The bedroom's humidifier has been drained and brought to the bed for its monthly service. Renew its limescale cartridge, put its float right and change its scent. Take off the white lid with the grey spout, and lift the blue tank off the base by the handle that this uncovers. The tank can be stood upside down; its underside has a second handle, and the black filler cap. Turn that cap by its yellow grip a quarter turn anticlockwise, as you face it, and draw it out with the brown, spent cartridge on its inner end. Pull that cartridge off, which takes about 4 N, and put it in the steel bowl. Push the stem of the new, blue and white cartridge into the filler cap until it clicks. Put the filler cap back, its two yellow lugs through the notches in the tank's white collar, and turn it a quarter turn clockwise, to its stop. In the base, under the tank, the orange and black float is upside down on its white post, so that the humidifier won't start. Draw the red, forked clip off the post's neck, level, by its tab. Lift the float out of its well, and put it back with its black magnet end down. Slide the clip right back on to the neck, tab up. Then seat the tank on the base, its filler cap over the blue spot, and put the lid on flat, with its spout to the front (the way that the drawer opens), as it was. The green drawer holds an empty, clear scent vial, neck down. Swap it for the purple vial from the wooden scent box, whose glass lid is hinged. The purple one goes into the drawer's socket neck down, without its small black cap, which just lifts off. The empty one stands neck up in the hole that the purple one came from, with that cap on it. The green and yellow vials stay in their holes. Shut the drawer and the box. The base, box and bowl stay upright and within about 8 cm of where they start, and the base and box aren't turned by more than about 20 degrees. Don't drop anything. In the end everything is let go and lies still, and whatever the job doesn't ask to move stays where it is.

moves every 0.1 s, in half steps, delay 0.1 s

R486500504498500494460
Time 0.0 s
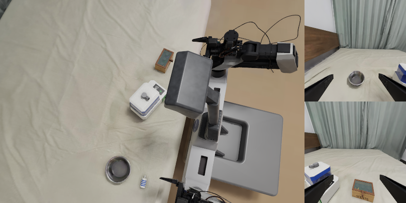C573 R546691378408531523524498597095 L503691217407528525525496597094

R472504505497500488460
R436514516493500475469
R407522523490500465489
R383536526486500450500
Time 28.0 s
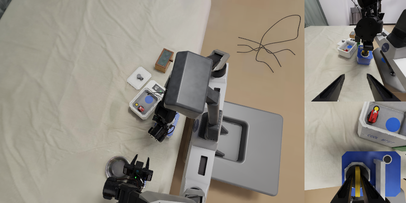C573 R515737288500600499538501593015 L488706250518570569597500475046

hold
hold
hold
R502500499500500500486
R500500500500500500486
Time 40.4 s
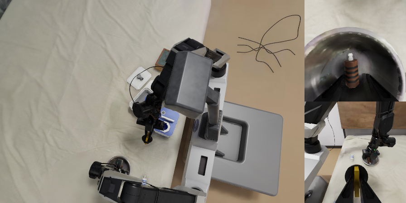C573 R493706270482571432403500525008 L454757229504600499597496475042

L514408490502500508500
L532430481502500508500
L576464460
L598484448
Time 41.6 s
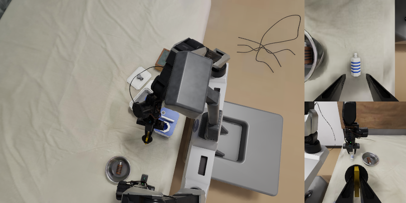C573 R493706270482571432403500525008 L486751213501600500597500476042

hold
hold
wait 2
L497510497498500501500
L495518491
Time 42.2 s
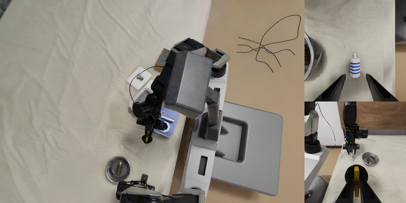C573 R493706270482571432403500525008 L486752213501600501597499476042

L500530492
L502538493
L507538496
L508534500
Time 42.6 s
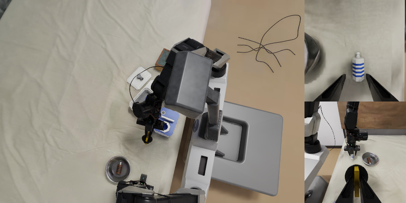C573 R493706270482571432403500525008 L485757213499600501597501476042

L506526500
L506518500
L506510498498502499491
L504504499498502499491
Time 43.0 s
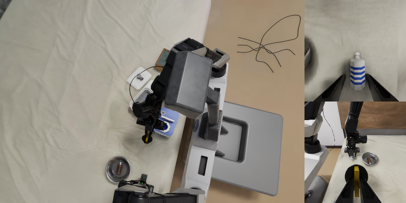C573 R493706270482571432403500525008 L485761213500600500597500476041

L502500499500500500494
hold
hold
hold
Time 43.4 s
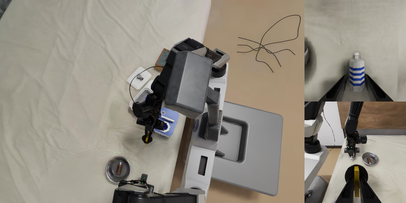C573 R493706270482571432403500525008 L485762213500600500597500476033

L500500500498500501483
L500500500498500501483
L500500500500502500490
L500500500500500500491
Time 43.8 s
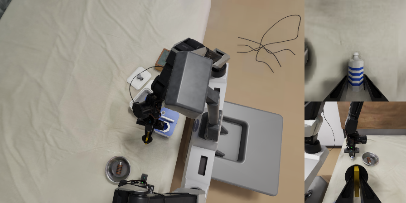C573 R493706270482571432403500525008 L486762213500600500597500476026

L500500500500500500491
L500500500500500500491
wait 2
L498480499
L494462500
L492424523513502501490
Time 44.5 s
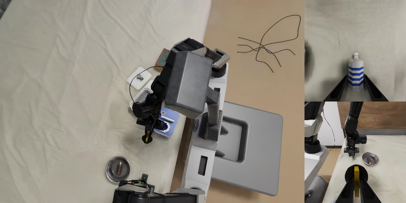C573 R493706270482571432403500525008 L487760212503600499597497476026

L488396547527502501490
L490400577543500497490
L490416598555498495490
L496432607559500490490
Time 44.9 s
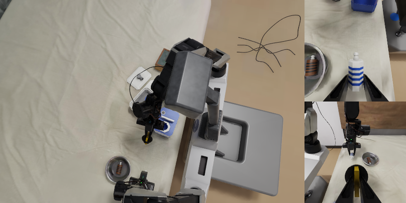C573 R493706270482571432403500525008 L487746221507598517597498476026

L502436607558502486490
L504436607556502487490
L506436604555502487490
L507440587536502494490
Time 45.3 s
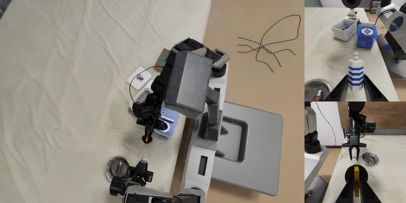C573 R493706270482571432403500525008 L488733243515582556597498476026

L507444571520502499490
L507454550509504504490
L506468529503504503490
L504484514
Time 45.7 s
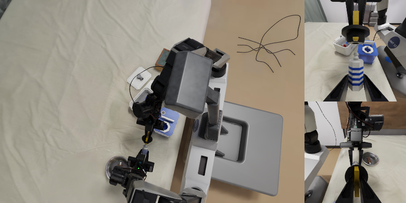C573 R493706270482571432403500525008 L490723257518570569597498476026

L502492506
hold
hold
hold
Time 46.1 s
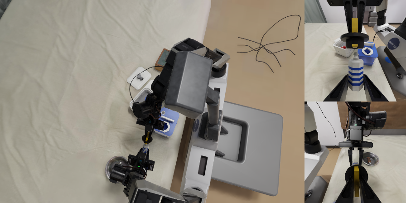C573 R493706270482571432403500525008 L490722258519570569597499475026

L499494504
L499492511
L499488513
L501486512
L503486512
